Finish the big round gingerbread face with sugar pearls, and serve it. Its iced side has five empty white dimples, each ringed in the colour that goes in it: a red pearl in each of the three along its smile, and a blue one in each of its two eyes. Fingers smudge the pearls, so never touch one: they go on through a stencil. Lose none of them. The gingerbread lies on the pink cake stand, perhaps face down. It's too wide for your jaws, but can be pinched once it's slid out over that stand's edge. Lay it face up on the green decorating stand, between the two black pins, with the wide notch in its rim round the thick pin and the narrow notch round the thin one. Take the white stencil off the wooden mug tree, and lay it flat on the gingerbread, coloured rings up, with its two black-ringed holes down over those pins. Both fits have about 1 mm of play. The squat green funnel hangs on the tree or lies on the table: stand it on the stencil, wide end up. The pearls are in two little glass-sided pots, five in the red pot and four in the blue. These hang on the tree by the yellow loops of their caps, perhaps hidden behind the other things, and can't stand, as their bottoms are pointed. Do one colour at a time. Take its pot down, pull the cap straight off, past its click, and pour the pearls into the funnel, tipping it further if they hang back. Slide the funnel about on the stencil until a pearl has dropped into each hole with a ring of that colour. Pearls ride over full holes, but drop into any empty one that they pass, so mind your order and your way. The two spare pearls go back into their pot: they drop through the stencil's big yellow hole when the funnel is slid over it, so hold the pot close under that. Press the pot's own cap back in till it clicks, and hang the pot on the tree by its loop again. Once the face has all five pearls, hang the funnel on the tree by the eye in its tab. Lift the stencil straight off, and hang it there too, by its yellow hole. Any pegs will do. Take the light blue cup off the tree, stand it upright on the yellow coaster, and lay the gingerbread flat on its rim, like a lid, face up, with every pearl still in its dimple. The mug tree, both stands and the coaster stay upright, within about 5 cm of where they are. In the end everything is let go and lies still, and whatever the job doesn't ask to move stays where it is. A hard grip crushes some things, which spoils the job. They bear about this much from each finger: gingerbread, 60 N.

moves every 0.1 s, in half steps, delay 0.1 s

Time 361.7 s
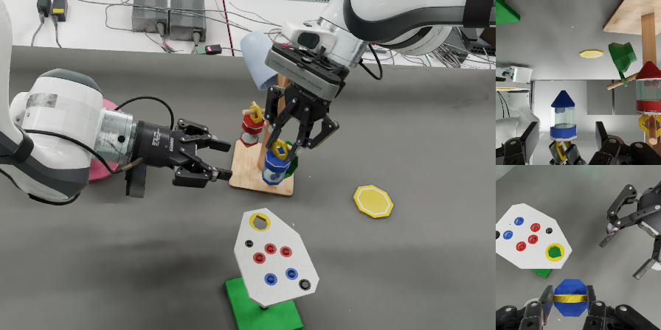C549 R534629372471589466424500565038e642536320 L513642375597525507492503600064e424531300

R602466493507502495490 L487480488
R606468494507504495490 L491486495
R583478497506502497490 L496494499
R581488513506504497490
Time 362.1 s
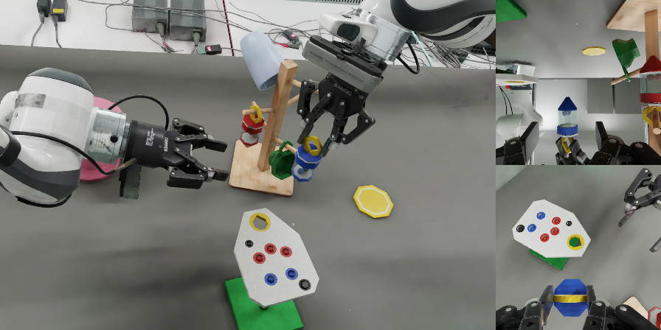C549 R547624371471589466425501567038e653531318 L511639372597524508492503600064e424529296

R580498533508504497490 L502504502
R586506550509506495490 L503504504
R569508545509504495490 L503504504
R559514558508504497490 L503504504
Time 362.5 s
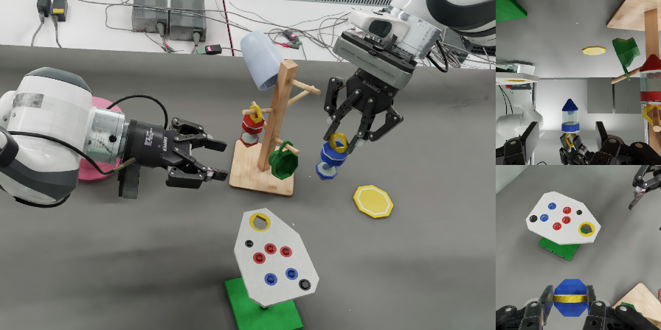C549 R558622373470589467428502569038e662529316 L511638372597524508491503600064e423529296

R553520570510502497490 L503504504
R554528584510502497490 L503504504
R543526574510500497490 L503504504
R534530583510500497490 L503504504
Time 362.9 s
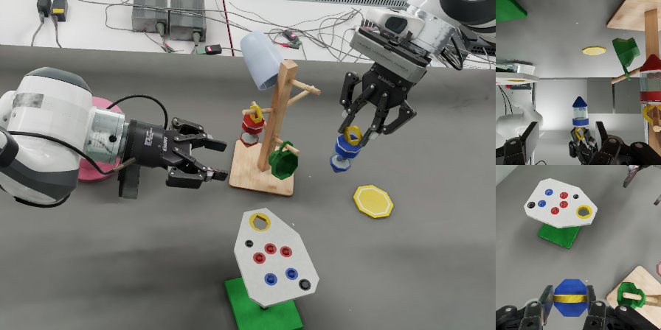C549 R566624381469589468432502573038e664528317 L511638372597524508491503600064e423529296

R524534592511500495490 L503504504
R519540605511500495490 L503504504
R510534594510500497490 L503504504
R495532602508500497490 L503504504
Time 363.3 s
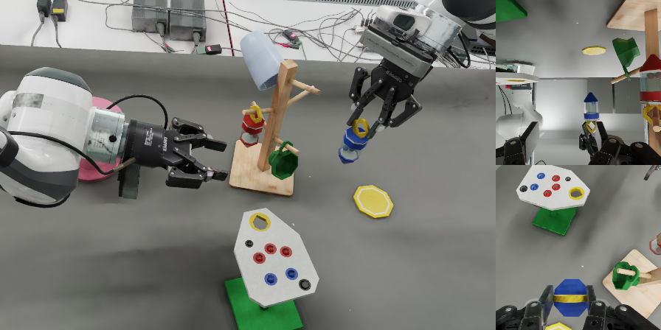C549 R572627390468590470435502576038e662529319 L511638372597524508491503600064e423529296

R482528609508502499490 L503504504
R477526618506504499490 L502504502
R477524602506502499490
R477524602504500499490
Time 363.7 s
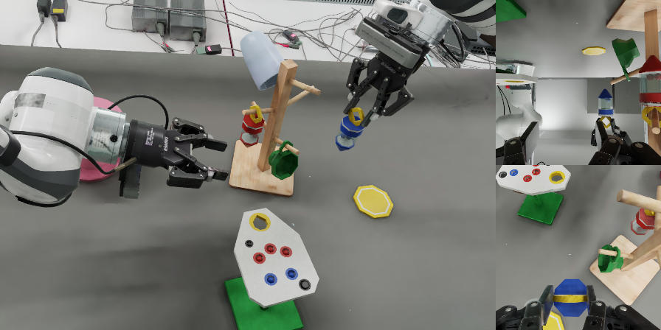C549 R573630400467591473438501578038e657531323 L511639373597524508492503600064e424529296

R472522603504500499490
R471522613504502499490e430552570
R475520598e441546563
R473522597502500498490
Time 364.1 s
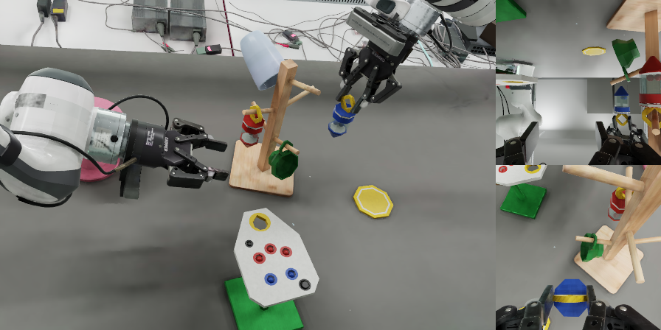C549 R571632412466591476442500581038e649535329 L511639373597524507492503600064e424530297

R472522593502500498490
R470522591502500500490
R473518571
R472518563502498498490
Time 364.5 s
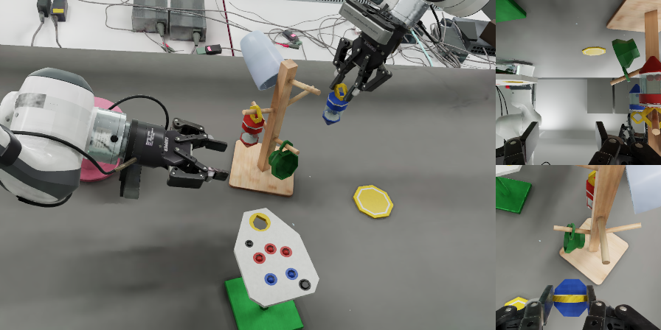C549 R569634425466591477445500584038e644541336 L511639373597524507492503600064e424530297

R469516554502498498490
R470514546
R468512532
R467510522
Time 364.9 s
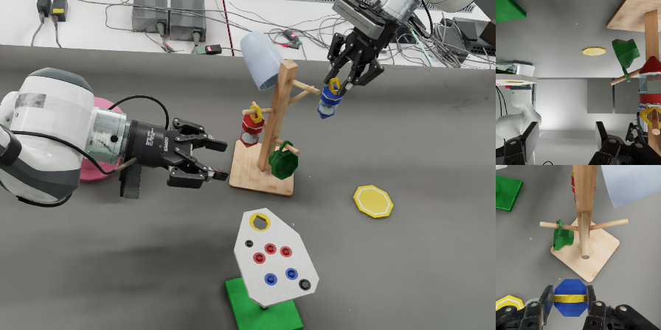C549 R567635430466591478446500584038e641544340 L511639373597524507492503600064e424530297

R466508514
R470506512
R472506511
R473508509
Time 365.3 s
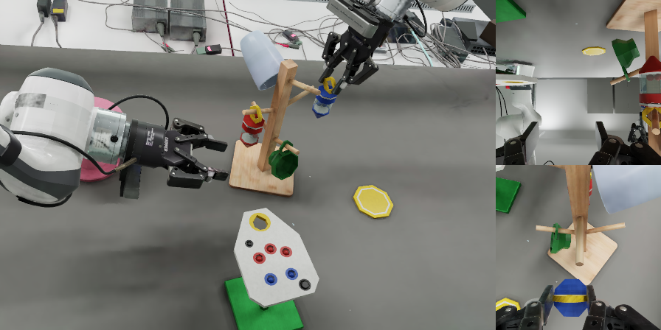C549 R564635430466591478445500584038e639545340 L511639373597524507492503600064e424530297

R471508506
R471508506
R475508509
R480510512
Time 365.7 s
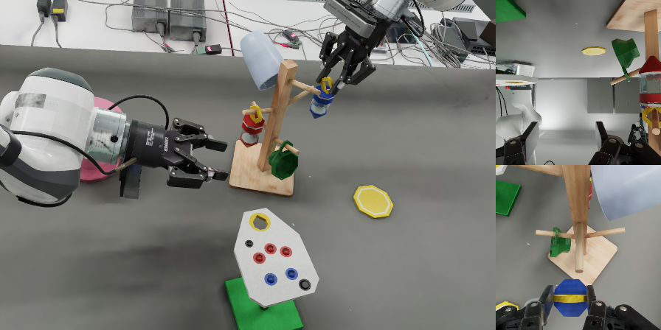C549 R562635429466591478445500584038e639545340 L511639373597524507492503600064e424530297

R482510514
R484510514
R484510512
R489508509
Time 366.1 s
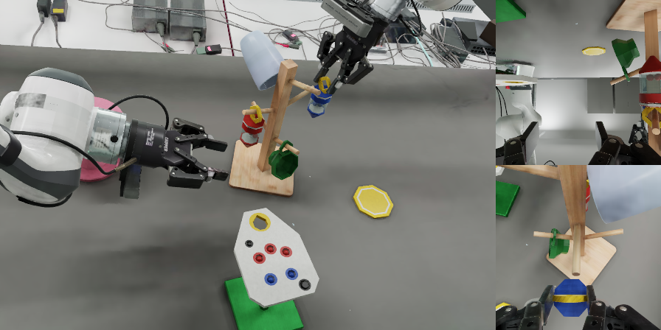C549 R561635430466591478445500583038e638546341 L511639373597524507492503600064e424530297

R495506505
hold
R504496501
R506494499
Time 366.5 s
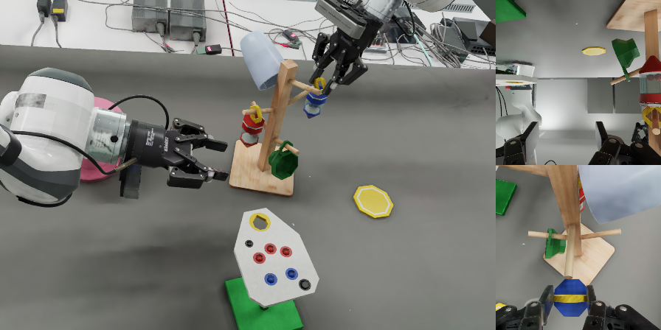C549 R559637431467592478445500583038e636548342 L511639373597524507492503600064e424530297

R504494499
R504496497
R503498496
R501498496
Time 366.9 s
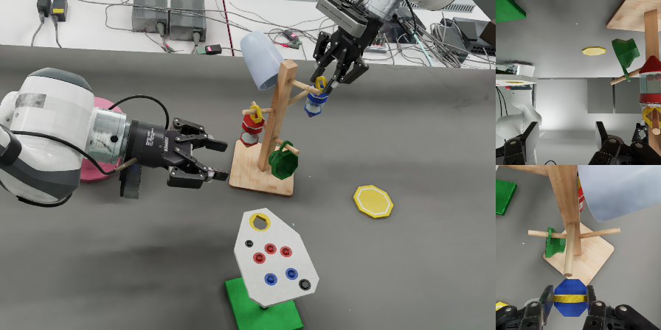C549 R560636431467592478445500583038e636548342 L511639373597524507492503600064e424530297

R501498496
R503498496
R503498496
R503498496
R503498496
R503498496
R503498496
R503500496
R503500496
R503502496
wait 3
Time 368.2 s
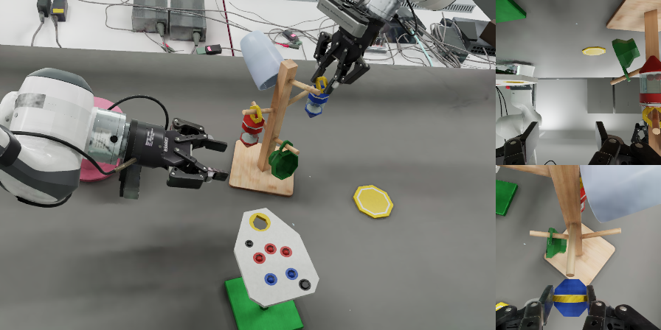C549 R560636431467592478445500583038e637548342 L511639373597524507492503600064e424529297

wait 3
R496500501
R494498499
R492498499
R490498497500502500490
R490498499
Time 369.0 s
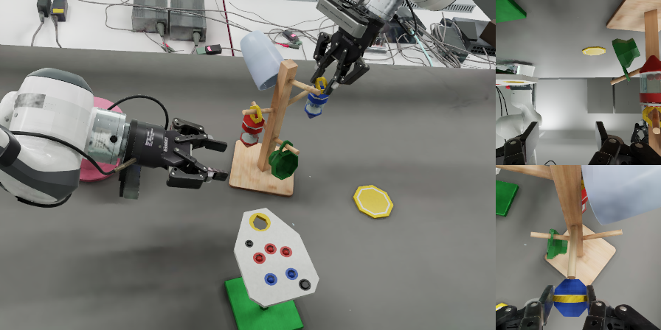C549 R560636430467592478444500583038e637548341 L511639373597524507492503600064e424529296

R490498499
R490498499
R490496499
R490496499498502500490
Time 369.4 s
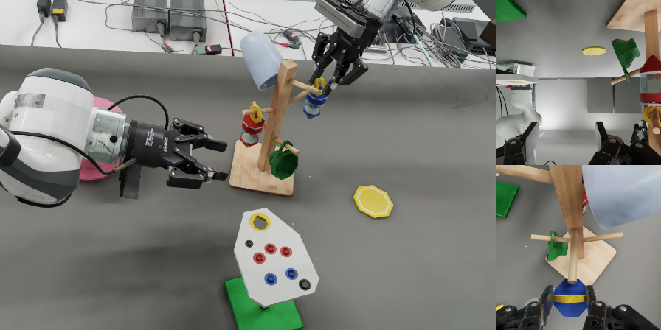C549 R559636429467592477444500583038e636547341 L511639373597524507492503600064e424529296

R488496498
R490498501
R490498501
R492498501
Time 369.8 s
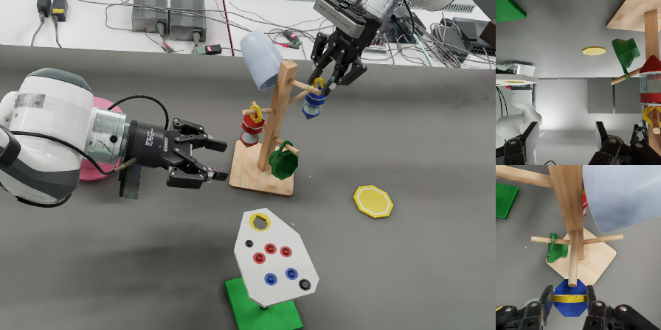C549 R558636428467592477444500583038e636547341 L511639373597524507492503600064e424529296

R492500501
R490500501
R490500501
R490500501
R490500501
R492500503
R492502503
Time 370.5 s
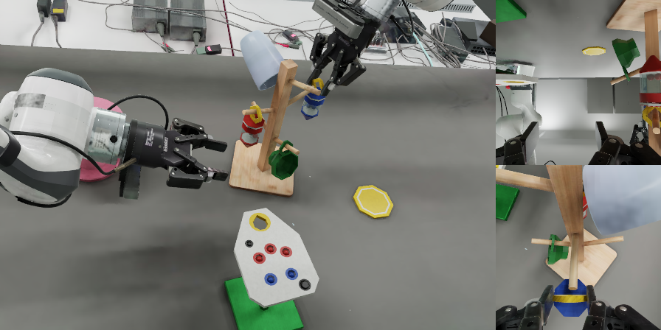C549 R557636428467591477445501583038e636547341 L511639373597524507492503600064e424529296

R492502503
R494502503
R493502505
R495502505
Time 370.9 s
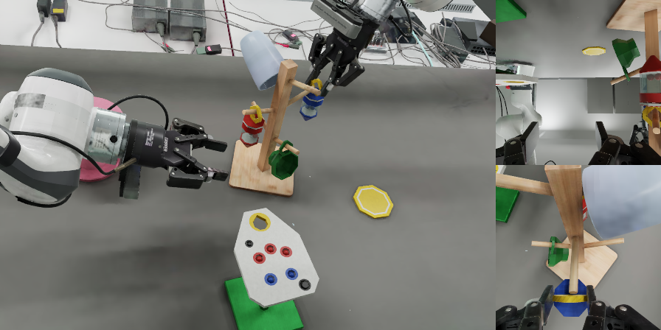C549 R557636427467591477445501584038e636547341 L511639373597524507492503600064e424529296

R495504505
R495504505
R493504505
R493504505
R493504505
R493504507
R493504507
R495506507
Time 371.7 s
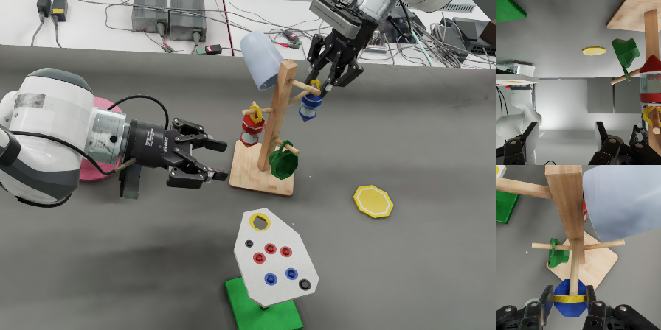C549 R556635427467591476445501584038e636547341 L511639373597524507492503600064e424529296

R495508505
R495508505
R495506505
R496504503
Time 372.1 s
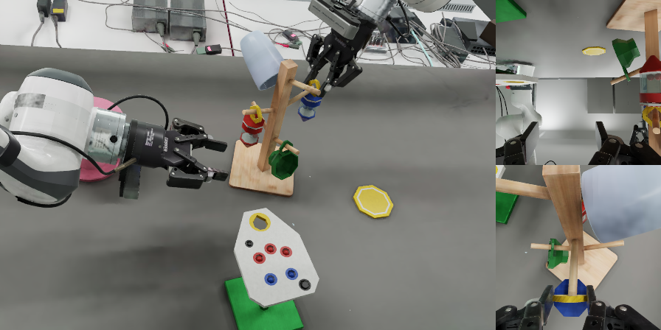C549 R555636427467591476445501584038e636548341 L511639373597524507492503600064e424529296

R496504503
R496504501
R496504499
R496502499
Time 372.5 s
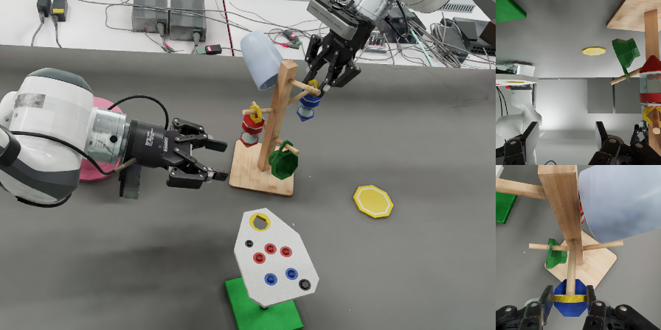C549 R555636427467591477445501584038e635548341 L511639373597524507492503600064e424529296

R496502497
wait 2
R496502497
R496502497
R496502497
hold
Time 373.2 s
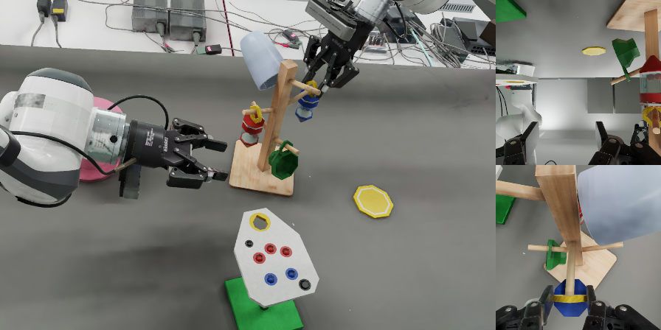C549 R554637427467591477445501584038e635548341 L511639373597524507492503600064e424529296

hold
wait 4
R496502497 L501504496490500499500
R491504493 L499508492480500499500
R485508490498500498490 L498516482462500497500
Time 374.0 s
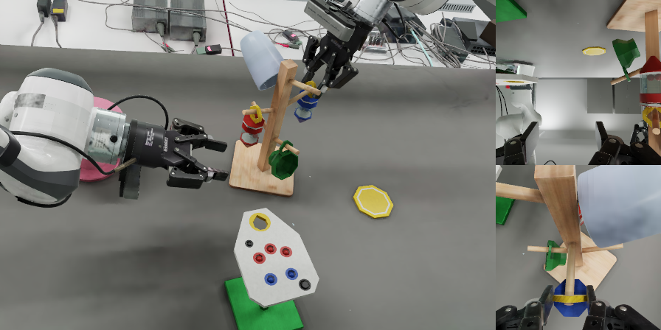C549 R553637426467591477445501584038e635549341 L511639373597524507491504600064e424529297

R483510488 L496524471448502497500
R483510490 L495530461436504496500
R483508490 L493536459430506495500
R485510492498500500490 L493540459426506492492
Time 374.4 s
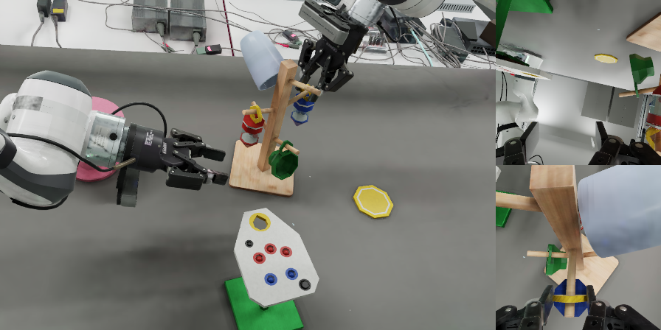C549 R551638425468592476445502584038e633549341 L510641369597524503490529595064e423530297

R487512494 L493544461424506492492
R492510497 L493544461422506492482
R496506499 L493544463422506494489
L493542465422508494479
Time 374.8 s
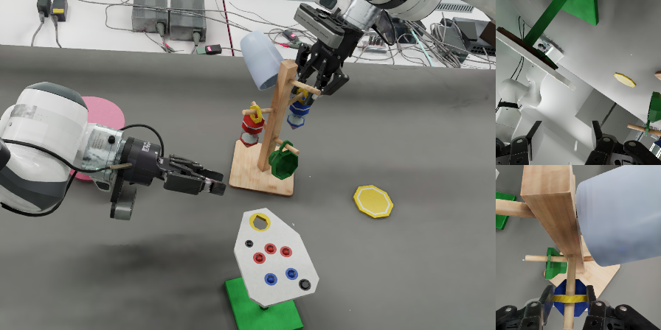C549 R549640423468591476445503584038e632550341 L510645362598520494492563577050e423532302

L492542467424508494489
R498500502500500500525 L492540471424506492490
R498500502500500500525 L492542471424506492500
R498500502500500500525 L492542471422506492500
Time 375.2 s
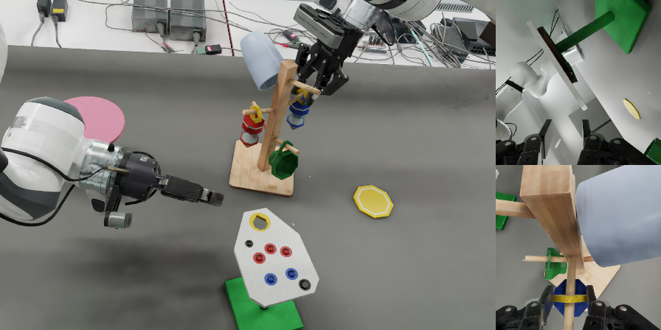C549 R549640423468591476445503584040e632550341 L509649356598513487495588548034e423535309

R500500502500500500521 L492542469422508492500
R502502500498500498508 L500540472432508493500
L507536475440508494500
R508488503 L525530479460506497500
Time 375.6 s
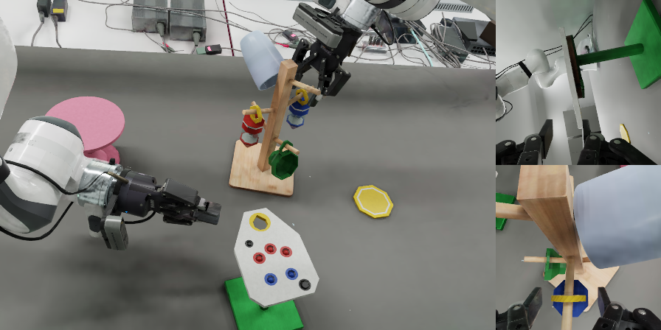C549 R549640424468591476445503584063e632550341 L509652352598505483498599517034e423540316

R513472506 L539522483476506497500
R521454509 L534514490488506498500
R529442512 L525510497492504499500
R537428513 L516512504494502499500
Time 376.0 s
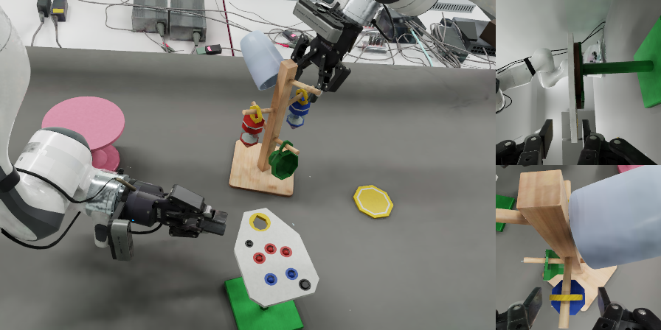C549 R549637425467591476446503584063e632550341 L512654348598500480500600502034e423543320

R545420514 L509514505
R545420512 L510516503
R545424508 L510516503
R540448503 L508516503
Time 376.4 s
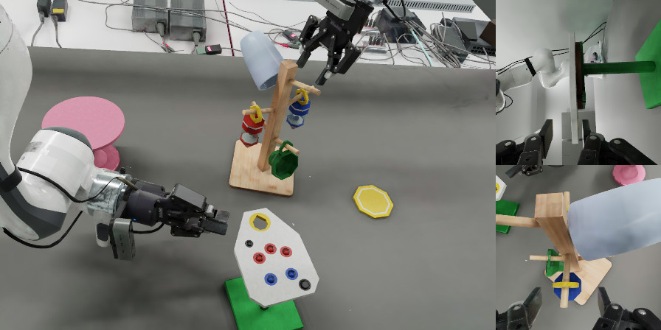C549 R551627428466591475446502584063e634550343 L513654348598500480500600501034e424543321

R534470498501498494500 L506512503
R529488494501498494500 L502508502
R527494491501498492500
R527494491501498492500 L498498502
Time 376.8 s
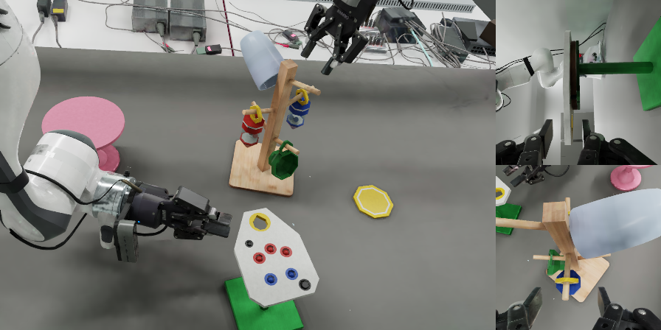C549 R552622429465590475446502584063e636549343 L514656349598500480500600499034e425545323

R527494491501498492500 L498494500
R523494491501498494500 L498494500
R517492492 L498496498
R513496494 L498496498
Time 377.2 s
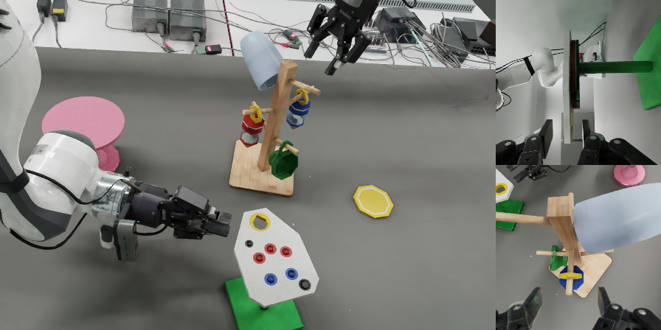C549 R554622429467591475445503584063e636549343 L514656349598499480500600499034e425545323

R509500495 L498496498
R505504495 L498496498
R501504496 L498496498
hold
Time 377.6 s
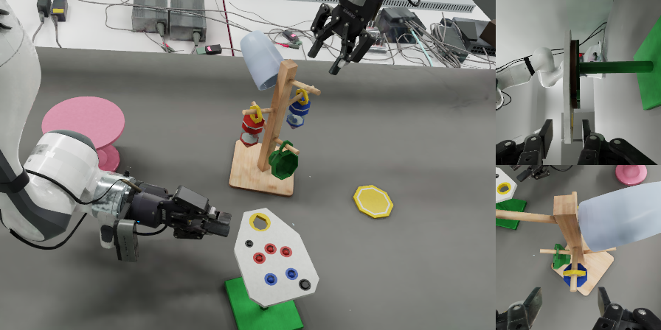C549 R556621428468591475445504584063e637548342 L514656349598499480501600499034e425545323

hold
R496500501
hold
hold
hold
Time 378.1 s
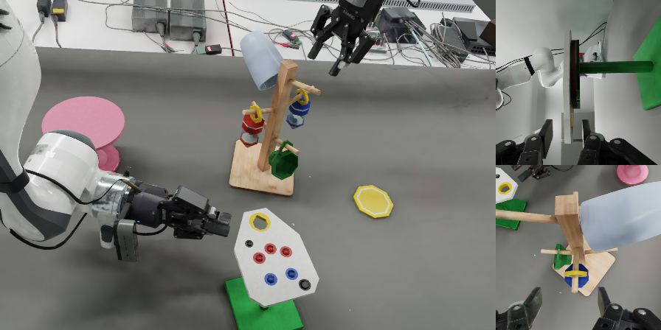C549 R556622428468591475445504584063e637548342 L514656349598499480501600499034e425545323

hold
hold
hold
hold
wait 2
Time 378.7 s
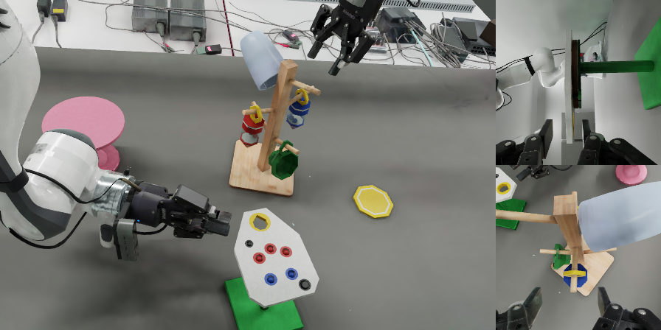C549 R556621428468592475445504584063e637548342 L514656349598499480501600499034e425545322

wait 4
L510500501
L520500501
L526500499
L533500498
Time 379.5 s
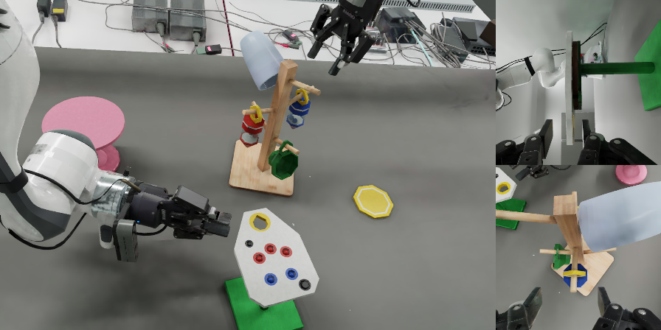C549 R556621428468592475445504584063e637548342 L514655348598499480501600499034e425545322

L534500498
L534502500
L528504504
L522506505
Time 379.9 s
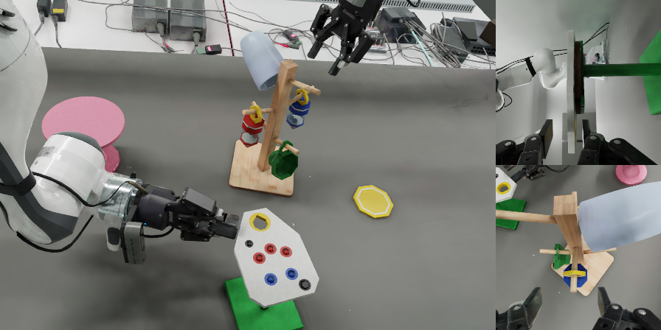C549 R556621428468592475445504584063e637548342 L517655347598498480501600499034e426545322

L517506506
L517506508
L517506508
L517506506
L517506506
L517506508
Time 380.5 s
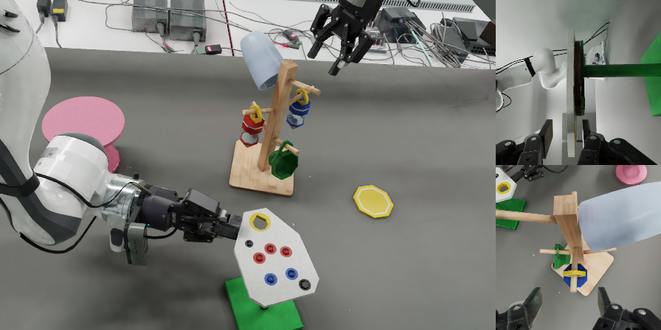C549 R556621428468592475445503584063e637548342 L519655347598499480501600499034e427545322

L517506508
L517506508
L515506506
L512504504
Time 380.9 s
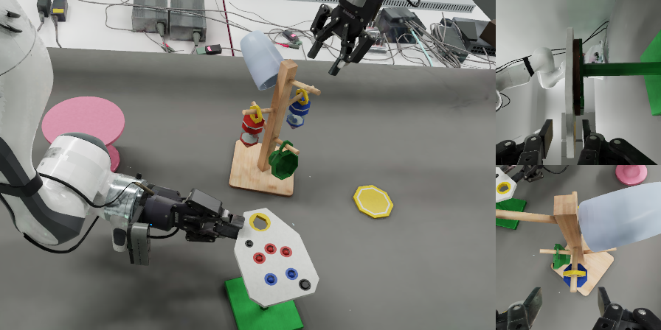C549 R556621428468592475445503584063e637548342 L520655347598499480500600499034e427545322

L508504503
L504504503
L504504501
L504504501
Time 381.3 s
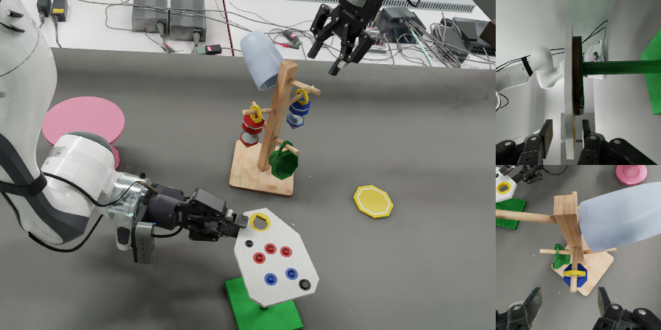C549 R556621428468592475445503584063e637548342 L521655347598500480500600499034e428545321

L504504499
L504504499
L504504499
L504504499
L504504499
L504504501500500498466
L502504500500500498466
L502504500500500498467
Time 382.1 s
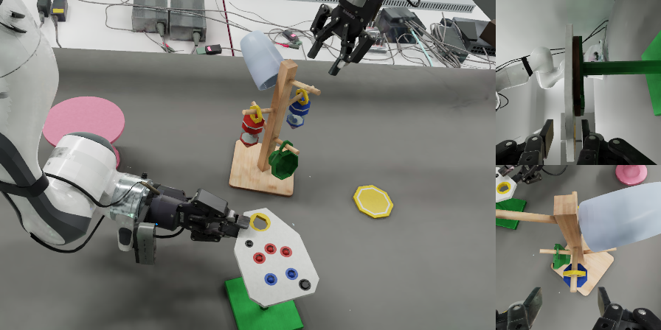C549 R556621428468592475445503584063e637548342 L522655347598500480500600499025e428545321

L502506500500500498483
L502504500500500498491
L502504500500500498491
L500502500500500498491
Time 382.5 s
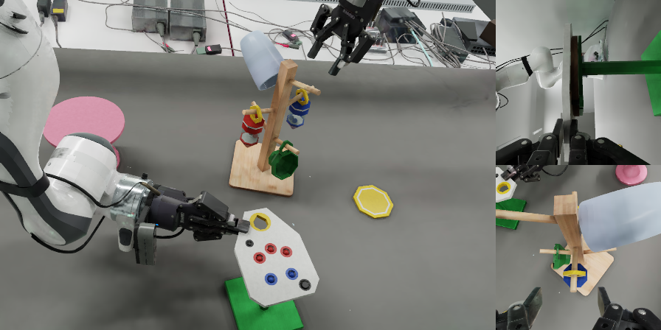C549 R556621428468592475445503584063e637548342 L522655347598500480500600499009e428545322

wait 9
L498500500
L496500499
L496500501
L496498501
L496498501
L494496501
L494496501
L494494501
L494494501
L494492501
L494492501
L494492501
L494490501
L494490501
L494488501
L494488501
L494486501
L494486501
L494484501
L494484501
L494484501
L494482501
L494482501
L494480501
L494480501
L494480499
